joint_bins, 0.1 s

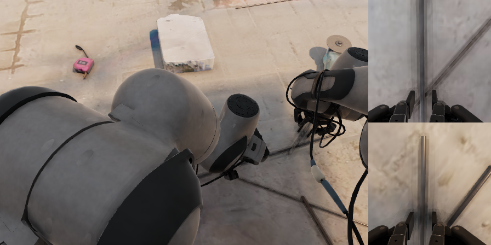R joints -6 37 -4 -108 6 142 19, 605 -346 15, -5 3 -100, -57 -82 0, 31. L joints -25 26 -8 -129 9 154 29, 447 -56 20, -1 1 -100, -93 -36 0, 30. Camera 105 44 848, 52 3 -85, 6 -100 0

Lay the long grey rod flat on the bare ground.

128 128 128 128 128 128 128 1 128 128 128 128 128 128 128 1
